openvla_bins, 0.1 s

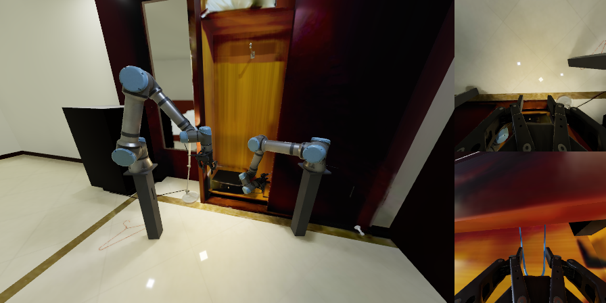R 423 262 1509, 81 -33 48, 5 86 51, 53. L -137 148 1012, -1 93 37, -96 -11 24, 57. Camera 1154, 1 -94 -35

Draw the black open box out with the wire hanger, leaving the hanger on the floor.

128 131 129 130 127 132 37 128 128 128 128 128 128 166
